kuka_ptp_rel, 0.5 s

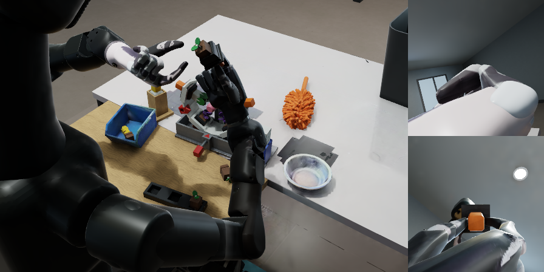R joints -45 -11 20 13 92 11 47, 397 -87 404, -44 -6 89, 64 68 36, 19, tips -14 92 166, -12 129 173, -20 99 121, -39 101 117, -57 106 111. L joints -72 41 -45 -22 125 2 37, 333 -51 439, 49 -75 44, -68 -65 -35, 39, tips 8 96 165, 7 155 176, 24 114 117, 31 107 108, 55 106 110. Camera -214 -485 834, 62 44 -65, 57 -82 -2

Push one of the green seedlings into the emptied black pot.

R: GRIP(0.0)
L: PTP_REL {A1 0.23, A2 0.00, A3 -0.09, A4 0.31, A5 0.21, A6 0.39, A7 0.36}
L: GRIP(44.1)
